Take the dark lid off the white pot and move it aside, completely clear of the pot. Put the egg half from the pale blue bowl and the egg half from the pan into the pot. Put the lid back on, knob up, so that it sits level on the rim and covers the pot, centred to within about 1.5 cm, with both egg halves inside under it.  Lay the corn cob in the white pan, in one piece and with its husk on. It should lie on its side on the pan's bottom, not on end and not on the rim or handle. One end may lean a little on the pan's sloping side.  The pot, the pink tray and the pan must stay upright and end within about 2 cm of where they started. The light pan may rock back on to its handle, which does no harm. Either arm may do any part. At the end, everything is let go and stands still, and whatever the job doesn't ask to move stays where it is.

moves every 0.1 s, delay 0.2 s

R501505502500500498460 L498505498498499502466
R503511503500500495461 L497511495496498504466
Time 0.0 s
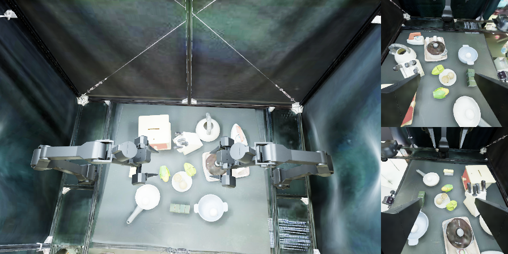C567 R515756323424565503502498600087 L463762325575566503502502400087

R504513503500500494477 L496513493495497506481
R503512503500500494500 L496514494494496507500
R503511503500500494507 L496513494494496507500
R502511503500499494500 L497512494494496506500
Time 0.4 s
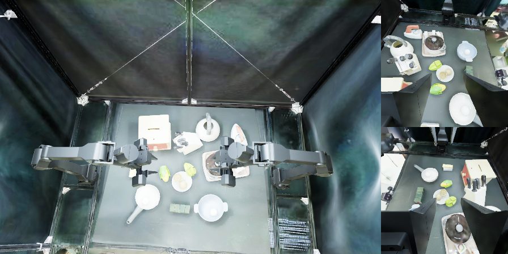C567 R516760324428569503503498600045 L462766323571570502506497400052

R503510503500499494500 L496512495494496507500
R503510503500500494500 L496513494494496507500
R503510503499500494500 L496513494495495508500
R502510503499500494500 L496512493495496507500
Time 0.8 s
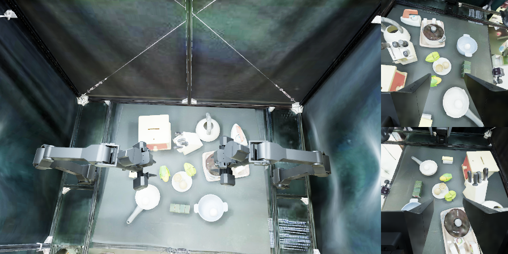C567 R518764325434575503503498600046 L460771321564577500513490401052

R502510504500500494500 L496512493495496507500
R503511503500500494500 L496512494494495507500
R503511503500499494500 L496514494494495507500
R503510503500499494500 L496512494495495506500
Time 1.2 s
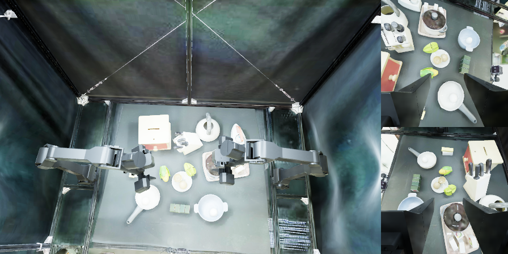C567 R519769326441581502503499600046 L458776318556583499521485403052

R503511503500500494500 L496512494496495507500
R503510503500500494500 L496512493495495508500
R503511503500500494500 L496513493495495508500
R502510503500500495500 L497512494496495507500
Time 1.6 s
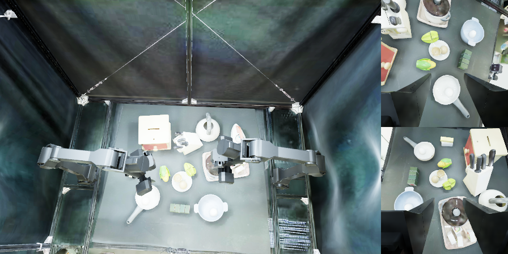C567 R520773328448585502502499600046 L456781316548587497529481406052

R502510503500500494500 L496512494496495507500
R503511503500500494500 L496512494496495507500
R503511503500499494500 L496513494495494507500
R503510503499499494500 L496512494496495507500
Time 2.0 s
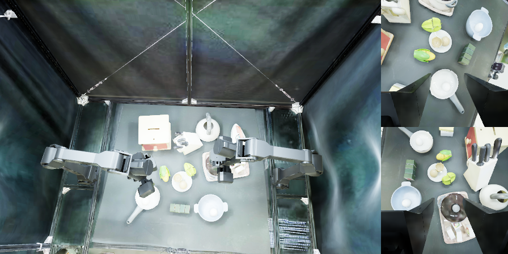C567 R521777329455589502502499600046 L455786314540592495538479410052

R503510503499500494500 L496512494496495507500
R503510504500500494500 L496512494497494508500
R503511503500500494500 L496513494496494508500
R502510503500500494500 L496512494496495507500
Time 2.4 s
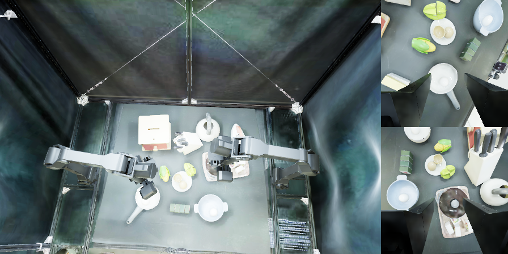C567 R523781331463593502502499600046 L453791311531595493548479415052

R503510503500500494500 L496512494497495507500
R503511504500500494500 L495513493497494508500
R503511504500499494500 L495513493497493508500
R502510503500499494500 L496511494497494507500
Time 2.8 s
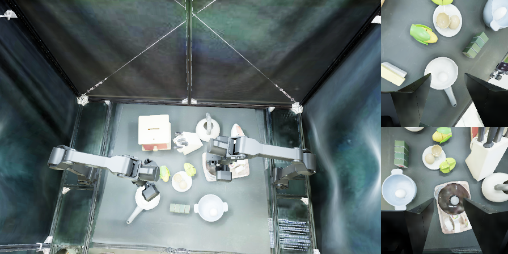C567 R524785332471596501502499600046 L451796309522597491556480420052

R503510503500500494500 L496512494498494507500
R503510503500500494500 L496513493498494508500
R503511504500500494500 L496513493498494509500
R502510503500500494500 L496512494497495508500
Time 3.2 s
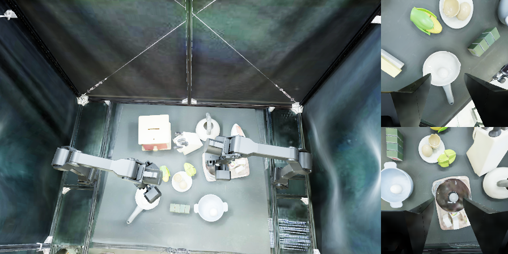C567 R525789333479598501502499600046 L449801307512599490565484426052

R503510503499500495500 L496511494498495507500
R503510503499500495500 L496511494498495507500
R502509503500500495500 L496511494499495507500
R502508502500499495500 L496510495499495506500
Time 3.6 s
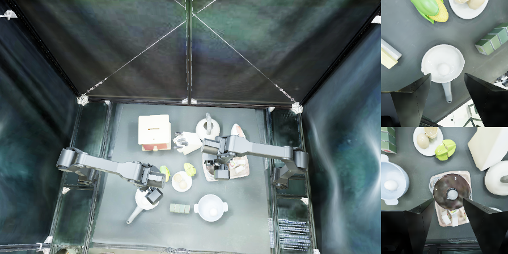C567 R527793335487599501502499600046 L448805304503599488572490432052

R502507502500499496500 L497509496499496505500
R501506502 L497508496499497504500
R501506502500500498500 L498507497499497504500
R502506502 L498506497499498503500
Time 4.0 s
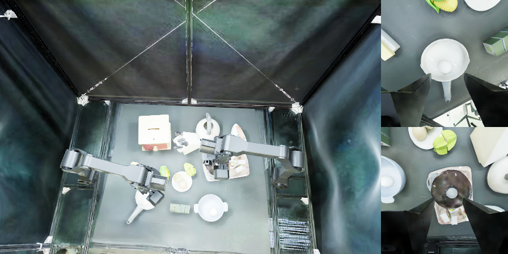C567 R528797335493600501502500600046 L446809303496599486577495437052

R501505502500500498500 L498506497500498502500
R501505501 L498505497500499502500
R501504501 L499505497500498502500
R501504501500500499500 L499505498
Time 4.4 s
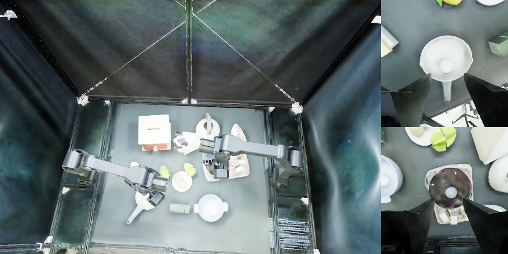C567 R528799336496600500502500600046 L445811301492599486579497439052

R501503501 L499504498500499502500
R500502501500500499500 L499504498499499502500
R501503501 L499504497
R501503501500500499500 L499504498500499501500
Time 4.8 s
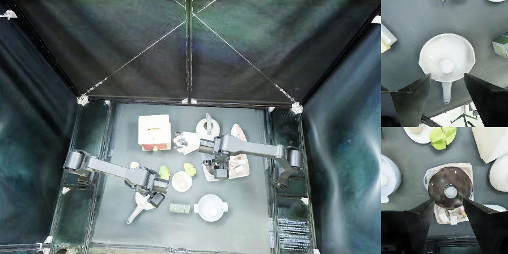C567 R529800337497600500502500600046 L445813301490598486580499440052

R501504501 L499504498500499502500
R500503501500499499500 L499504498500499502500
R500503501 L499504498500499502500
R500503501500500499500 L499503498500498502500
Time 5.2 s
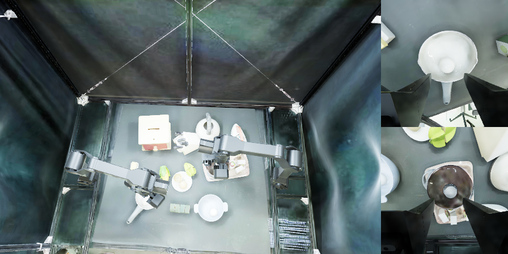C567 R529801337498600500502500600046 L444815300488598485581501442052

R501504501 L499504498
R501503501500500499500 L500503498
hold
hold
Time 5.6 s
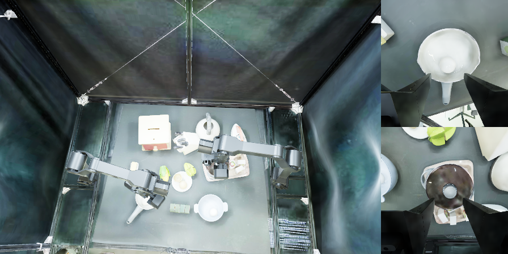C567 R530803337500600500502500600046 L444816299487598485582503443052

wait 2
R499505501 L500506498501500499500
R499511502 L499511496503500497500
R500514502 L499514495505500496500
R500512502 L499511496505500497500
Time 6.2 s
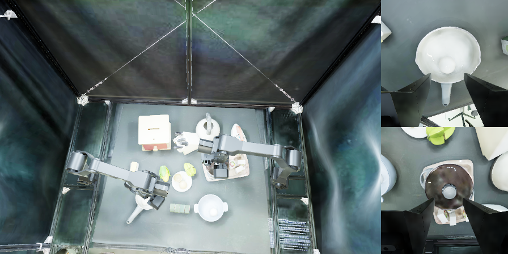C567 R530804338500600500502500600046 L444818298487598485582502443052

R500511502 L499511497503500498500
R500512501 L499512498502499498500
R500512501 L500513499
R500512501 L500513499
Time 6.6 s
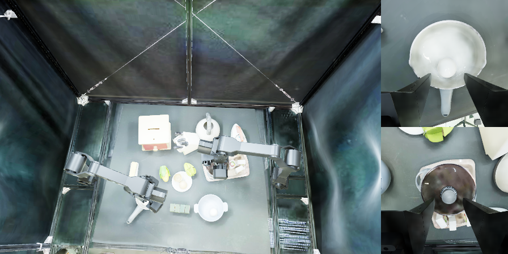C567 R530809338500600500502500600046 L443823297491599491582502443052

R500510500 L500511499
R500508500 L499509499
R500504500 L500504500
R500502499
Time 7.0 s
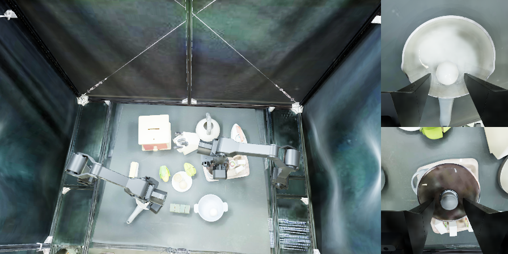C567 R529813339500600500502500600046 L443827296492599492583502444052

R500501500499500500471 L500500500500501500477
R500501500499500500471 L500500500500500500478
R500500500500500500485 L500500500500500500491
R501500500500500499494
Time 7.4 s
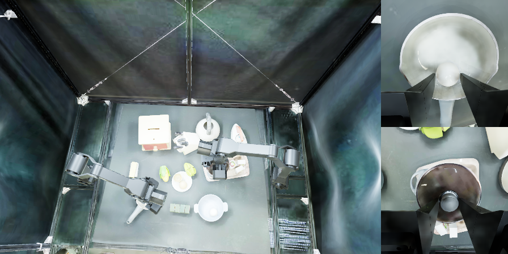C567 R529814339500600500502500600028 L443828296492599492583502444036

R500500499500500500494
R500500500500500500494
R500484500500500500504 L501478501
R501468500 L501456502
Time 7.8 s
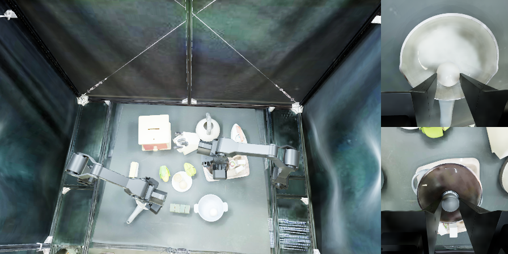C567 R530814339500600500501500600024 L443828296492599492583502444033

R511463485 L506445505
R521467470 L511447507
R526470462 L524455513
R527471463 L534464518
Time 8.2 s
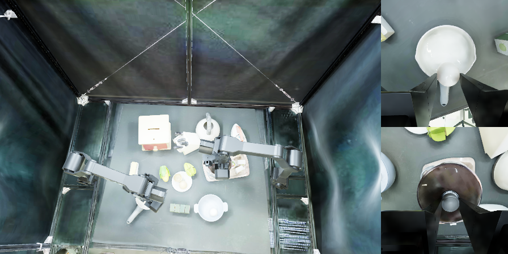C567 R532803335500600500501500600024 L445812297492599492583502444033

R516482478 L523482512
R505494493 L508495504
hold
hold
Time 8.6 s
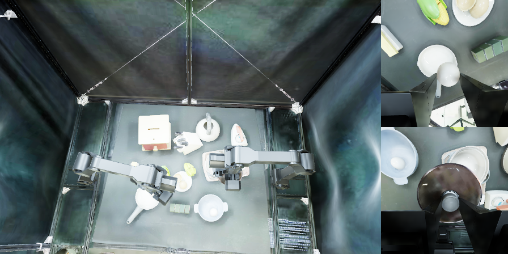C567 R540794324500600500502500600024 L454800302492599491582502443033

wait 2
R504503495 L505499502501501498500
R507505491 L511499504501503497500
R508506489 L515498506501504496500
R507506489 L515498506501504496500
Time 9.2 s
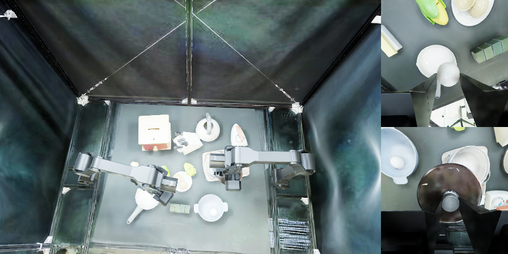C567 R541794323500600500501500600024 L456800303493599492582501443033

R507507489 L514498505501504496500
R507507489 L514498505501504496500
R508507489499500500500 L515498505501504496500
R508506490 L514498505501503497500
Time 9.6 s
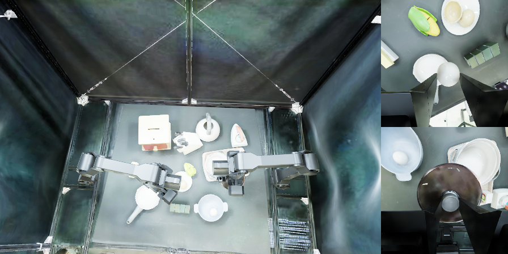C567 R544797318500600501501499600024 L461800305498600493579498438033

R507506490 L514498505501503497500
R507506490 L514499505501504496500
R508507489 L514498505501505496500
R508507489 L514498506501504496500
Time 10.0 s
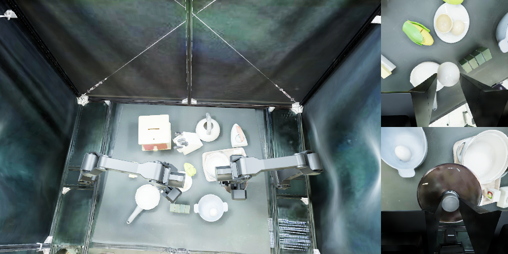C567 R547799315500600500501500600024 L467799307502600494575495434033

R507507489 L514498505501504496500
R507506490 L513498505501504496500
R507506490 L514498505501504496500
R508506490 L514498505502504496500
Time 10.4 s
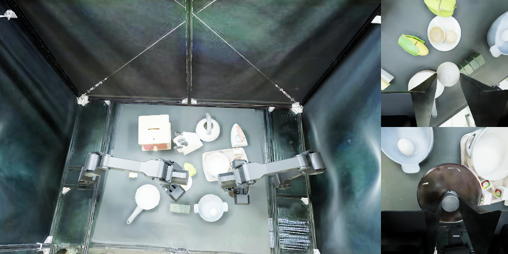C567 R550802310500600500501500600024 L472799309507600495571492430033

R508507489 L515498506502504496500
R508506489 L515498506502504496500
R508507489 L515498505501504496500
R507506490 L513498505501504496500
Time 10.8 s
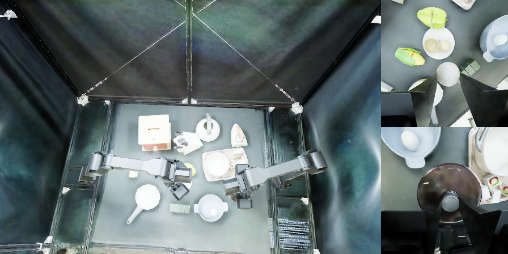C567 R553805306500600500501500600024 L478798311512599496566489426033

R507506490499501499500 L513498505502504496500
R507506490 L514498506502504496500
R508507489 L515498506502504496500
R508507488 L515497506502504496500
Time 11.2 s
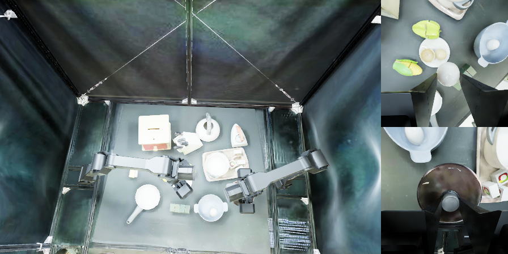C567 R555807302501600500501500600024 L483798313517599497561487422033

R508506489 L514498505502504496500
R507506490 L513498504502504496500
R507507490 L514498505502504496500
R507508490 L514498506502504496500
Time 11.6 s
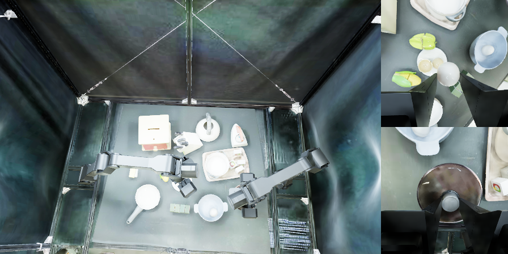C567 R558810298501600500501500600024 L489797315522598498556486418033

R506509490 L514498507502504496500
R506509491 L514498506502504496500
R504510493 L514499505502504496500
R503513496 L514499506503504496500
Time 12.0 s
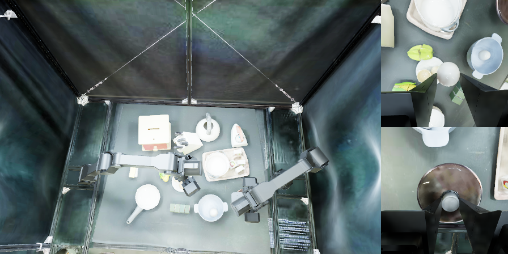C567 R561813294500600500501500600024 L494797317527596499550485415033

R503514497 L514499507503504496500
R503514497 L514499506503504496500
R501514498 L514499506502504496500
R500515499 L514500507502504496500
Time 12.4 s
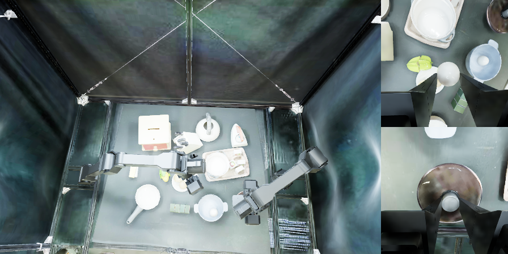C567 R562818292500600500501500600024 L500797319532595501544486411033

R499515500 L514500507503504496500
R500515500 L513501506503503497500
R500512500 L513501506502503497500
R500510501 L513501507502504496500
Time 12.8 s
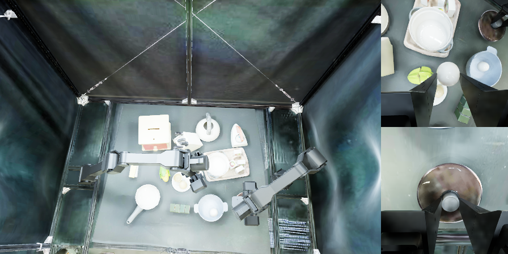C567 R562824292500600500502500600024 L505797322537593502539486409033

R500509500 L513502509503504496500
R500508500 L512502508503504496500
R500505500 L512503508503504497500
L512504509503504497500
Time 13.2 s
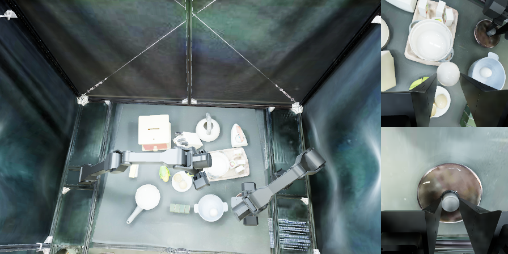C567 R562828292500600500502500600024 L510798325541591503533488406033

L512505509503503496500
L511505509503503496500
R501501500500499500519 L509506509503503497500
R501501501500500500519 L509505509503504497500
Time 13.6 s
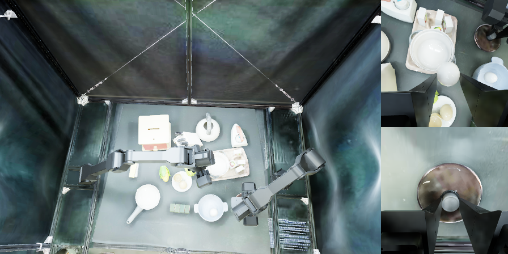C567 R563828292500600500502500600024 L515800329546589504528490404033

R500501500500500500512 L509507509503504497500
L509508509503504497500
R500494500 L508509509503503497500
R500488500 L508508509503503497500
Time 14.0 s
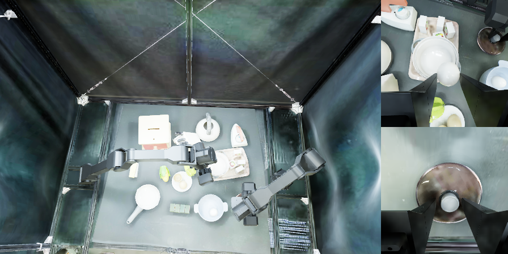C567 R563829292500600500502500600042 L519803332550587505522493403033

R499485500 L509508509504504497500
R499485500 L509507509504504497500
R496486499499502500500 L508509508503503497500
R495486499499503499500 L508510507503502497500
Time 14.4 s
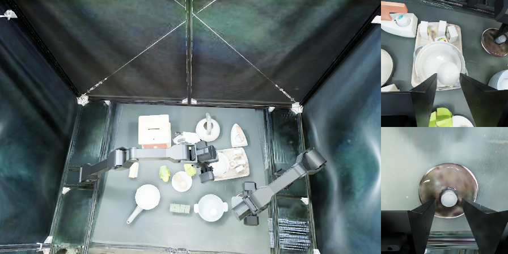C567 R562825292500600500502500600042 L522806336554584506517496401033

R492488499499505499511 L508512506502502498500
R491490499499507499511 L507512506502502498500
R489492498498508499505 L507513503502502498500
R488493498498508498500 L506513503
